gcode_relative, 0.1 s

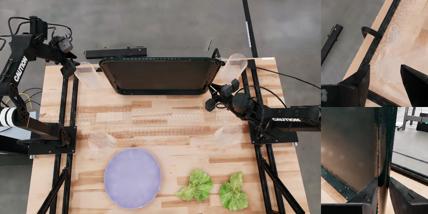R 202 -223 130, 78 56 -29, 58 -81 1, 12. L 326 368 190, 22 -44 -87, -90 -44 -1, 34. Camera -163 6 1003, 30 0 -95, -5 -100 -1

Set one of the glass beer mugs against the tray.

T1 G91 G1 X0.0 Y0.0 Z0.0 A0.0 B0.0 C0.0 S0.0
T2 G91 G1 X-0.7 Y2.6 Z-1.4 A1.2 B0.7 C-1.1 S34.1
